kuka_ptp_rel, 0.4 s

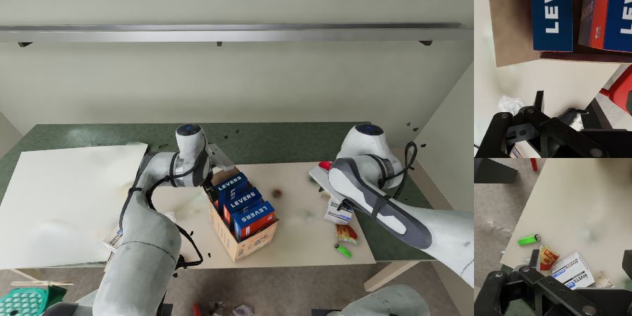R joints 21 -37 -10 -140 -6 104 73, 357 -327 372, 0 2 -100, 86 51 1, 88. L joints -146 42 127 -129 -35 103 -131, 386 138 361, 8 -4 -100, -81 -59 -4, 88. Camera -124 -3 1083, 70 3 -71, 3 -100 -1

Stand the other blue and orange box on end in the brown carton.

L: PTP_REL {A1 -0.40, A2 -0.26, A3 0.19, A4 -0.09, A5 0.28, A6 0.27, A7 -0.25}
L: GRIP(88.2)
